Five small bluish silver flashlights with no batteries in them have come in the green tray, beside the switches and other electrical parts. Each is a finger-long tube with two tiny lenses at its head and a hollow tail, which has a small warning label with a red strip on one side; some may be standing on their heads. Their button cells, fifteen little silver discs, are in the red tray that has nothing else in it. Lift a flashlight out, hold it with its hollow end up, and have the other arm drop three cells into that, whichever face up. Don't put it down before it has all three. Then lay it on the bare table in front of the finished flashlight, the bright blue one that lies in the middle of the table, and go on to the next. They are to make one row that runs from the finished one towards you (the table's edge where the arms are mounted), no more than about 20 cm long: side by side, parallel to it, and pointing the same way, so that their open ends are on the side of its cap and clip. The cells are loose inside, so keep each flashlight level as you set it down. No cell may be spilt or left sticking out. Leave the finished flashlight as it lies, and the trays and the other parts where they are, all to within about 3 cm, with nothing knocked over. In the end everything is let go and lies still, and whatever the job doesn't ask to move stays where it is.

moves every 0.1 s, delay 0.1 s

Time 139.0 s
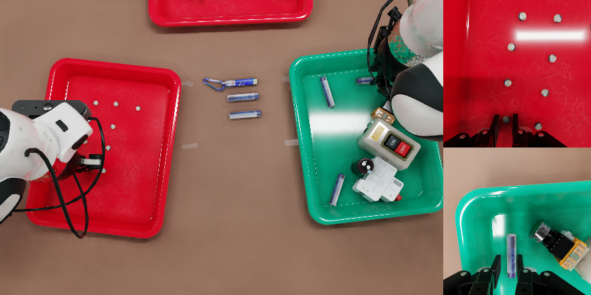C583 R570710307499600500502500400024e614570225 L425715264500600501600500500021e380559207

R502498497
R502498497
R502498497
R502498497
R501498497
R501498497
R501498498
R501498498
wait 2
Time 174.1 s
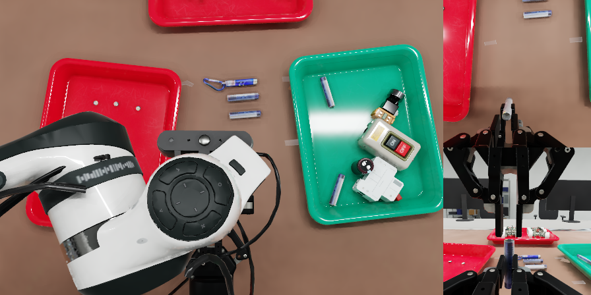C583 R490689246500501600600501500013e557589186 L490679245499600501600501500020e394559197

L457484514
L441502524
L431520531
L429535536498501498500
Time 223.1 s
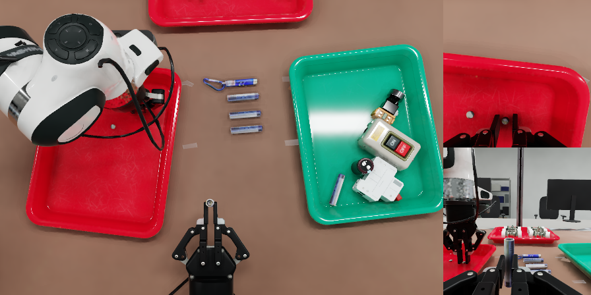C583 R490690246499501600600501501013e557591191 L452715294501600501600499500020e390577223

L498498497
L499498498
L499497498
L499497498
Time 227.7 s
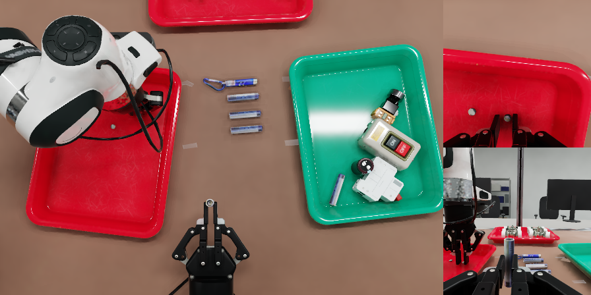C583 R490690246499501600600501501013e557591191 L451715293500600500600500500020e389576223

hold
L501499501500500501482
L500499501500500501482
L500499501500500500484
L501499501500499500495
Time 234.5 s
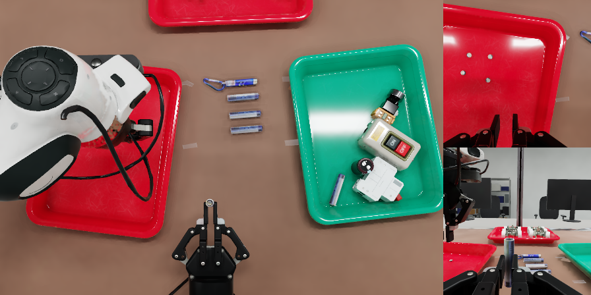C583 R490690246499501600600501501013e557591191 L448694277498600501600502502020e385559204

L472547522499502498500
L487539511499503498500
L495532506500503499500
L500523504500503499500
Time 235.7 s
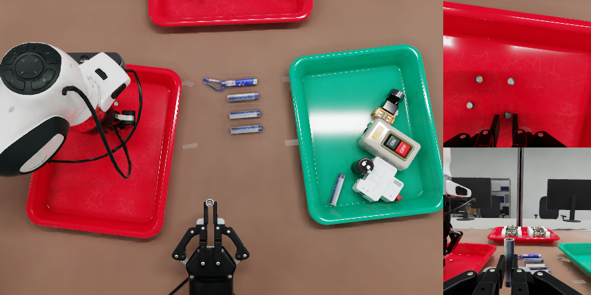C583 R490690246499501600600501501013e557591191 L439713283499600500600501501020e385568216

L500504502
L500504502
L500504501
L500503501
hold
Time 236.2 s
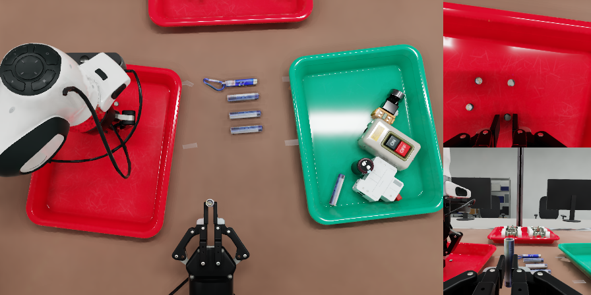C583 R490690246499501600600501501013e557591191 L439714284500600501600500501020e385568217

hold
hold
hold
hold
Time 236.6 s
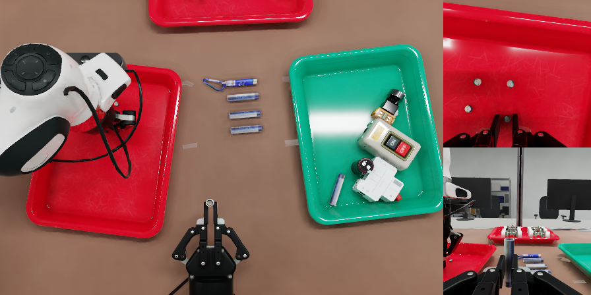C583 R490690246499501600600501501013e557591191 L439714284500600501600500500020e385569217

hold
hold
L500500499
L500501499
hold
L500502499
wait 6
L500501500
hold
hold
hold
hold
hold
L500500500500500500482
L500499500500500500482
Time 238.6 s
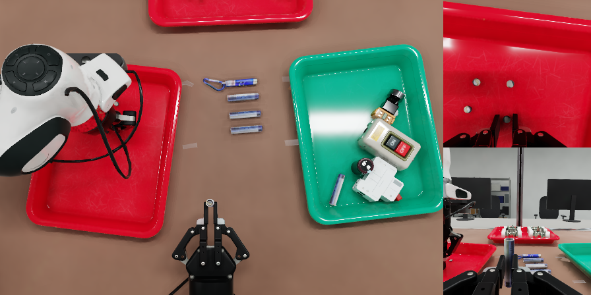C583 R490690246499501600600501501013e557591191 L439715284500600500600500500019e385569217

L500499500500500500484
L500500500500500500495
L500500500500500500495
L500500500500500500495
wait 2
L500491500
L500482499
L507462493
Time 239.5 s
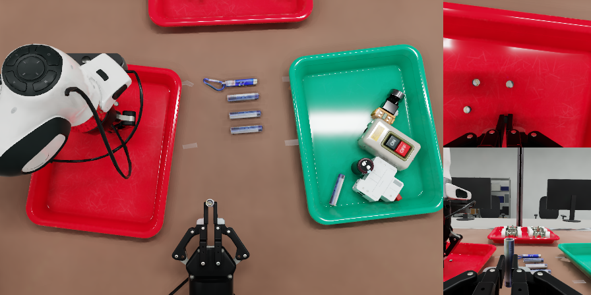C583 R490690246499501600600501501013e557591191 L439715284500600501600500500008e385568217

L513443486
L529431468
L542427454
L551431442
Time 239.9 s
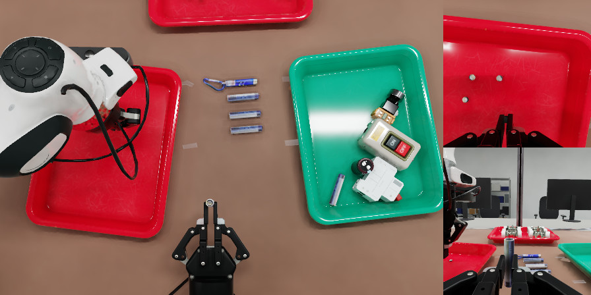C583 R490690246499501600600501501013e557591191 L445703282500600502600500498008e385564211

L554438434
L553444432498497500493
L551447434498497500493
L550449438498497500493
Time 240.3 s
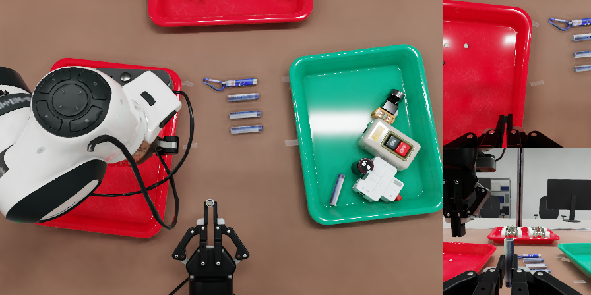C583 R490690246499501600600501501013e557591191 L464685266500600502600500497008e387557199

L551449442498497500493
L547467453498497500493
L543485462498497500493
L531504475498497501493
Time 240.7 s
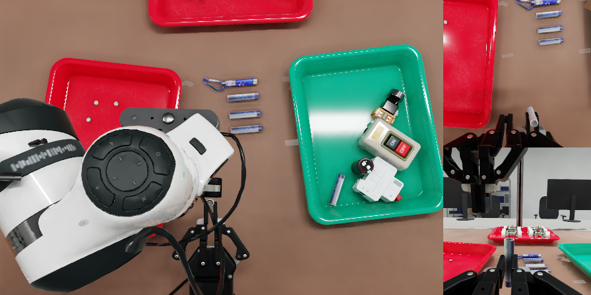C583 R490690246499502600600501501013e557591191 L481673250501600503600499497008e389555192

L521517487497497501493
L514521496497497501493
L511520502498498501493
L509515504
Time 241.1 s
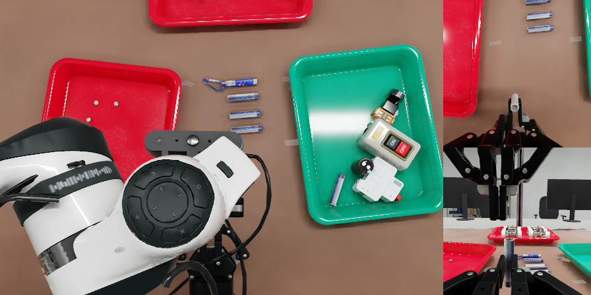C583 R490690246499501600600501501013e557590191 L487676244500600501600500498008e392556193

L508510503
L507505502
L506502502
L505500502
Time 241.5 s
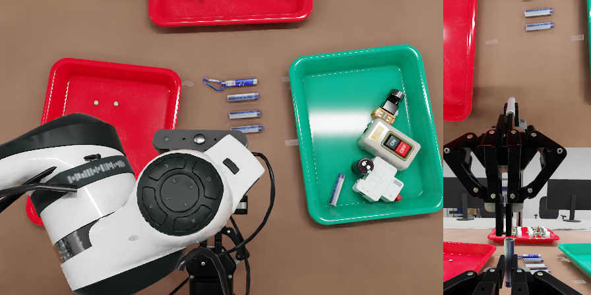C583 R490690246499501600600501501013e557590191 L488680245500600500600500498008e394558196

L504500502
L503500502
L503500502
L503500502
L503500501
L503500501
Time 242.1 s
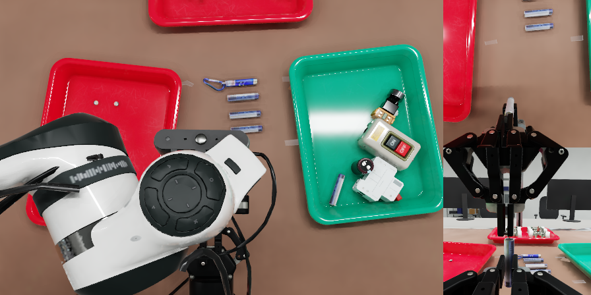C583 R490690246499501600600501501013e557590191 L489680245500600500600500499008e395559196

L502500501
hold
hold
hold
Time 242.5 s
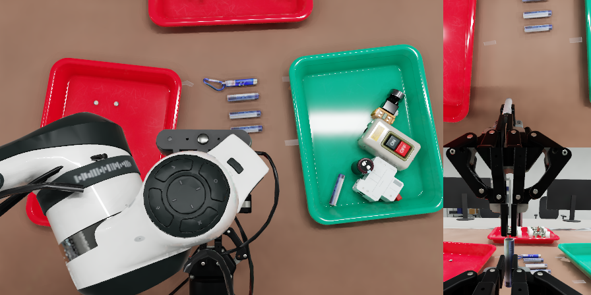C583 R490690246499501600600501501013e557590191 L490680245500600500600500500008e395559197

hold
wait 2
L499499499500500500514
L499499499500500500513
L499499499500500500513
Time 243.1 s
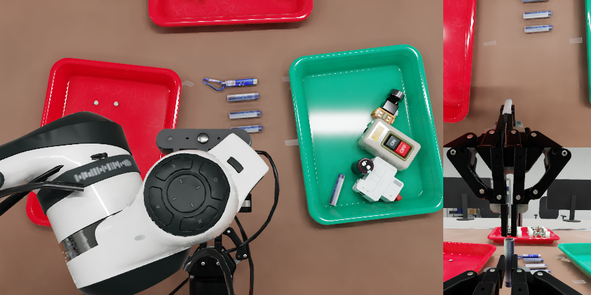C583 R490690246499501600600501501013e557590191 L490680246500600500600500500014e395559197

hold
hold
hold
hold
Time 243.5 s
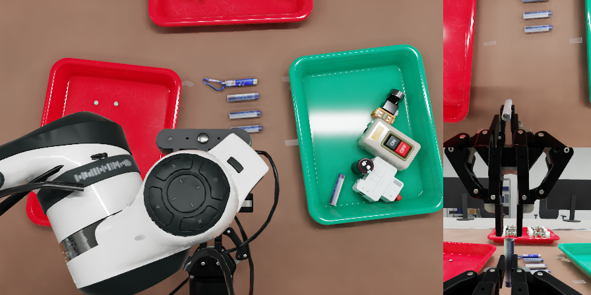C583 R490690246499502600600501501013e557590191 L490680246500600500600500500021e395559196

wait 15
L494492500
L490485500
R502501504491500500490 L473482511
R504501508482500500490 L458482522
R509500514468500500490 L443499537
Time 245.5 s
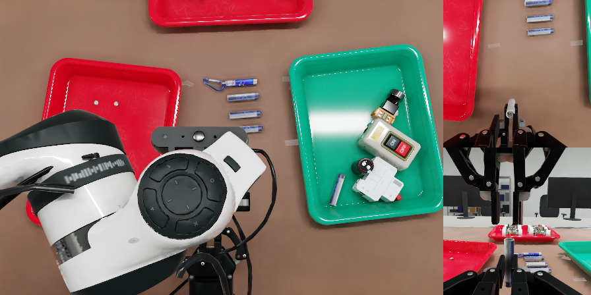C583 R490691246499505600600501501013e559588192 L487676247499600502600501500021e393558195

R513495519457499499490 L434516549
R515490522451497498490 L432530555
R517486522449494498490 L436539557498501498500
R518487521451489496490 L440541556498501497500
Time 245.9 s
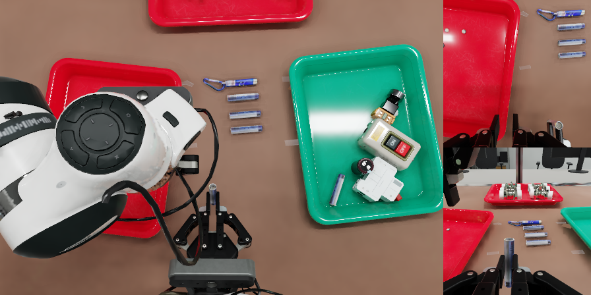C583 R492694251499548588600502500013e573574199 L467679262497600502600503501021e387555195

R517492518453485496490 L445542557498502497500
R513496515459481494490 L447544558498502497500
R509500513464478494490 L448545560499502497500
R505501512470475493490 L451547559499502497500
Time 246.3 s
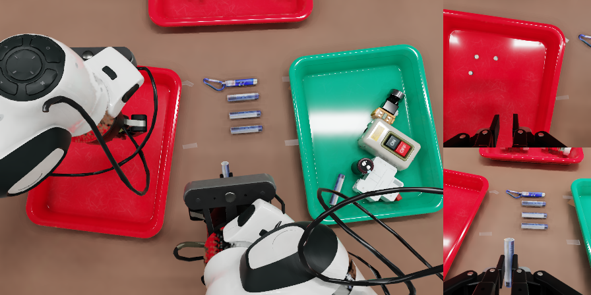C583 R498691257493584553599501513013e594562205 L447688278498600501600502502021e383557202

R502502510473473493490 L455548558500503498500
R500503511476468492490 L469548547500503498500
R497504513477464491490 L482548538500503499500
R496506518479458490490 L495544526500504499500
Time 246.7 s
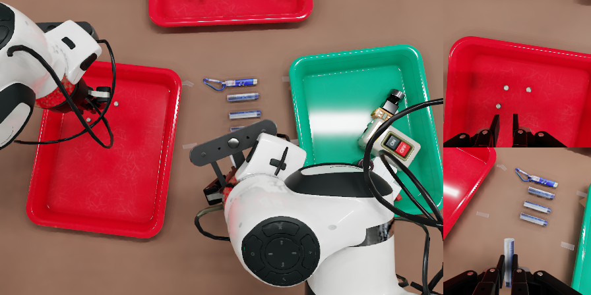C583 R503690260491596527592497540013e603563212 L431700291499600500600501503021e380562211

R496506522480454490490 L502539518500504499500
R495509524483451491490 L504532514500504499500
R495510525485450492490 L504526513501503499500
R496516524488448493490 L503520513501503499500
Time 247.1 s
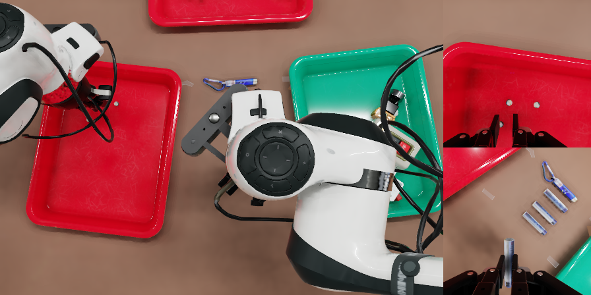C583 R507691266497599510564494577013e607569222 L430709293499600499600501503021e381567217

R498520524490447495490e500542536 L502517512501503499500
R498525523493451497490e500539532 L502515511501503499500
R499530523496455498490 L502514511501503499500
R499536520498468499490 L502513511501503499500
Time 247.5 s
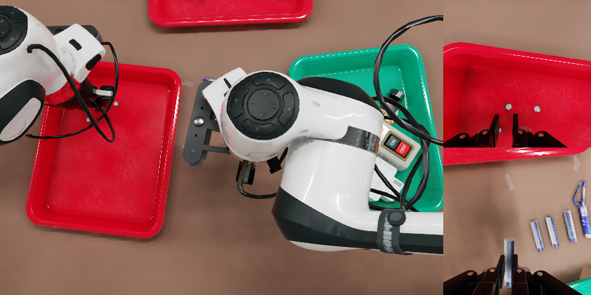C583 R508695270501600501517499599013e608577230 L430711294500600499600500503021e381569219

R498541516499480499490 L502513511501503500500
R496540514499489500490 L502512511501503500500
R493537513499494501490 L502512511501503500500
R491529513500496501490 L502511509
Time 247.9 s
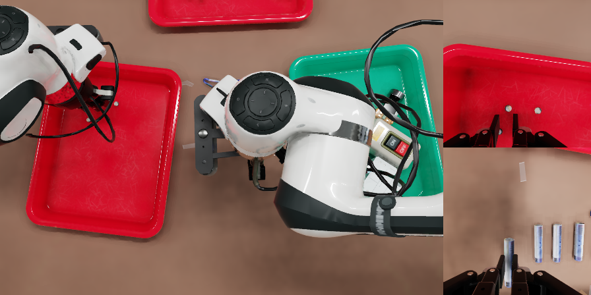C583 R510705271502600500497500600013e608583234 L430712295500600500600501502021e381570219

R490524513500497501490 L502509506
R490518514501497501490 L502505503
R491515514501497501490 L502501501
R491513513 L501497500
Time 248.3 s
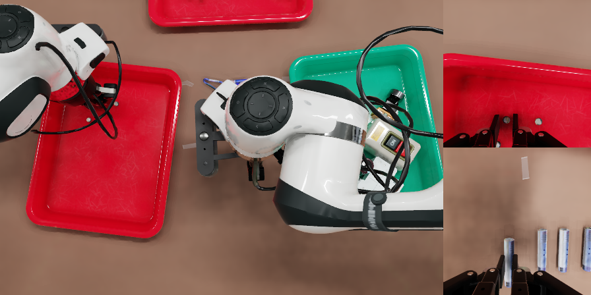C583 R509711271502600499496501600013e607586236 L430715297500600500600500500021e382572222

R492512513 L499497498
R492511513 L498497498
R492510513 L498498498
R492510513 L498498498
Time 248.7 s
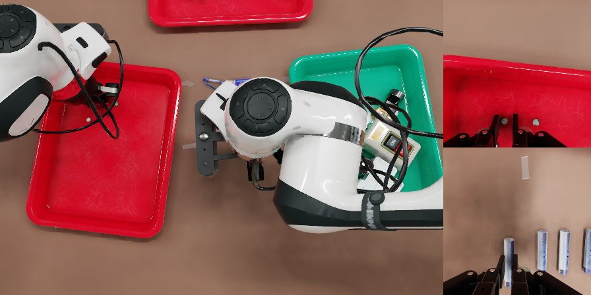C583 R509711271502600499496501600013e606587237 L431715297500600500600500500021e382572222

R492509513 L498498498
R493509510 L498498498
R495508507 L498497498
R498505504 L498497498
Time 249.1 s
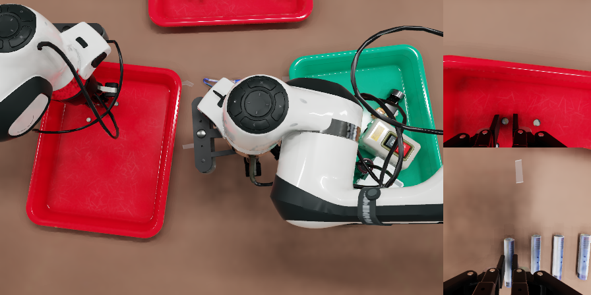C583 R508713274501600501495499600013e606589238 L430715297500600500600500500021e382572222

L499497498
R502498500 L499498498
R502496499 L499498498
R502495498 L498498497
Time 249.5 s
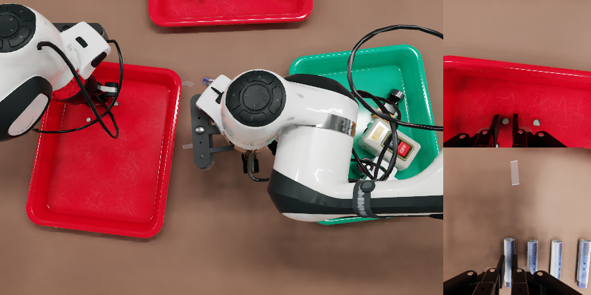C583 R507715275500600500494500600013e606592239 L430715297500600500600500500021e382572222

R502496498 L498499497
R503496498 L499499497
R503496499 L499500497
R503496499 L499500498
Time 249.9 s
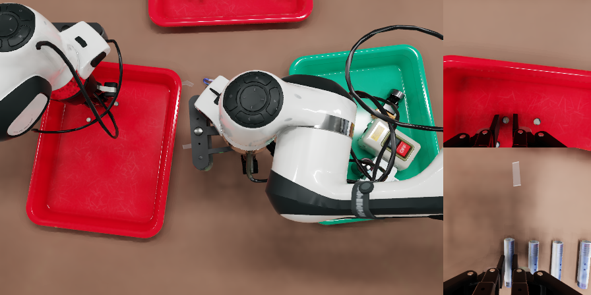C583 R506715275501600500494501600013e605592239 L430714297500600500600500500021e382572221

R503497500
R504497500
R503498499
R503499498
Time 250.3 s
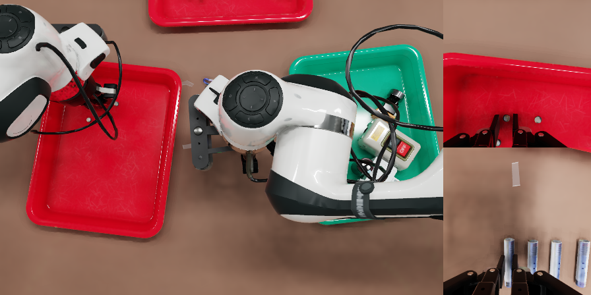C583 R507714275501600500494500600013e605592239 L430714296499600500600501500021e382572221

R503500498
R503501497
R503501498
R502500499
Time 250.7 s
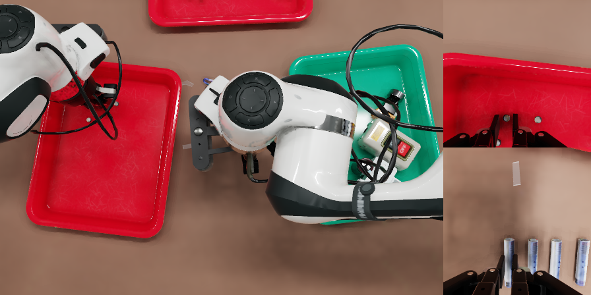C583 R507714275502600500493500600013e605591238 L430714296499600500600501500021e382572221

hold
hold
hold
hold
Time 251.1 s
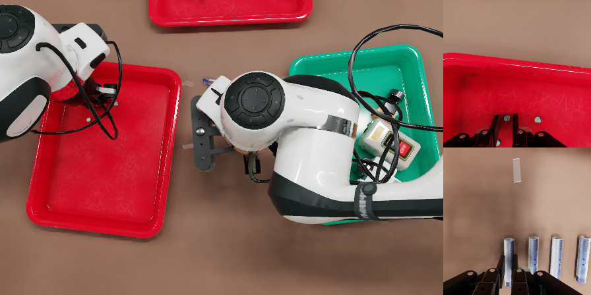C583 R508714275502600500494500600013e606591238 L430714296499600500600501500021e382572221

R498500499
R498502499 L501501501
R498504499 L501503500
R498505499 L501503500
R498505500 L501503500
R498506500 L501503500
R497506501 L501503500
R497506501 L501503501
R497506502 L501503501
R497505502 L501503501
R497505502 L501503501
